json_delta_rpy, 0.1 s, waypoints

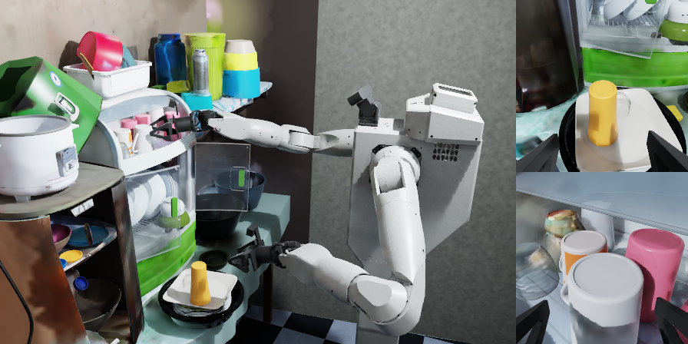R 885 54 647, 85 51 -11, 51 -86 2, 86. L 483 280 299, 96 -13 -26, -14 -99 0, 70. Base. Head -7 36. Camera 12 1618 1116, 27 -90 -34, -96 -28 0

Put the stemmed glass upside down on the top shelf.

{"right": {"position": {"x": -10.6, "y": -10.6, "z": -0.1}, "rotation": {"roll": 0.1, "pitch": 0.2, "yaw": -0.6}, "grip": 0.97}, "left": {"position": {"x": -0.4, "y": -0.3, "z": -0.9}, "rotation": {"roll": -0.2, "pitch": 0.3, "yaw": 0.2}}}
